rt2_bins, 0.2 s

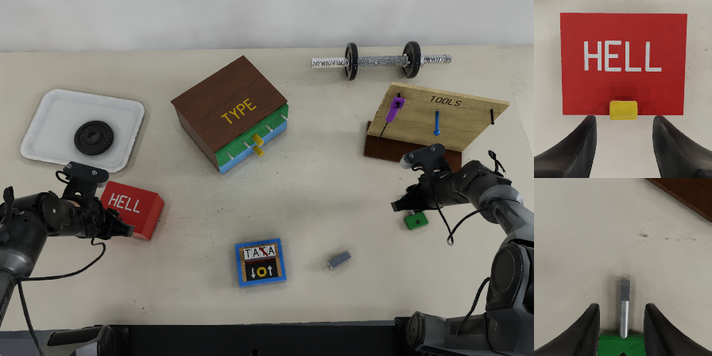R 283 -337 55, 25 9 -96, 32 -95 -1, 30. L 229 297 122, 25 -7 -97, -29 -96 0, 40. Camera -1 -4 865, 38 -2 -92, -3 -100 1

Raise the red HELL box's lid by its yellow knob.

0 127 128 128 128 128 128 184 129 128 123 128 128 128 158
